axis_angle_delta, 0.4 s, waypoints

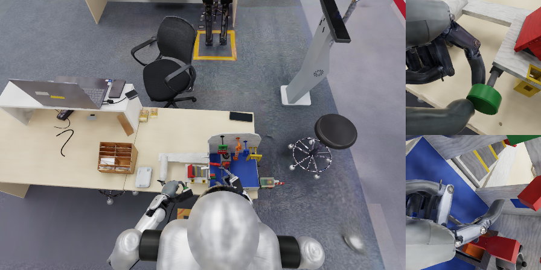R 346 -12 169, 7 100 -1, 100 -7 0, 71, tips 52 100 119, 45 190 111, 15 109 55, -1 115 59, -24 114 57. L 296 173 93, 14 -51 -85, -99 -8 -12, 13, tips 39 -123 84, 42 -135 125, 17 -105 64, 1 -110 63, -23 -110 63. Camera -19 39 1316, 47 3 -88, 4 -100 -1

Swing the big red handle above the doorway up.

right position: 0.0 0.0 0.0; rotation: 0.47 -0.86 -0.18 0.1; gripper: 7.7; thumb: 0.0 0.0 0.0; index: 0.0 0.0 0.0; ring: 0.0 0.0 0.0
left position: 0.2 -4.2 7.5; rotation: -0.95 -0.28 -0.10 3.0; gripper: 0.6; index: 0.0 0.0 0.0
